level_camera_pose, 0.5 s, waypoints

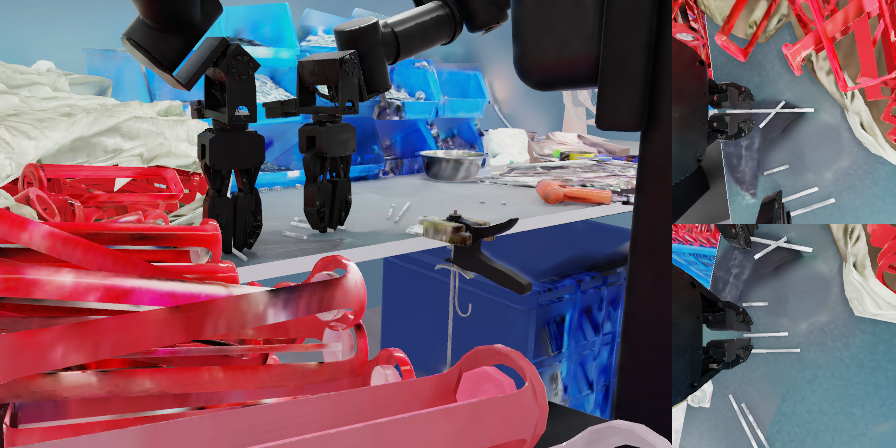R -12 225 1072, 0 100 -1, 66 1 75, 12. L -146 225 928, -2 100 4, 88 -1 47, 5. Camera 239, 0 21 98, 100 -1 0
R497556518500600499566501575012 L463556482498600504588499547005

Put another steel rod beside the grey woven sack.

R497556519500600500566500575014 L463556482498600504588500547000
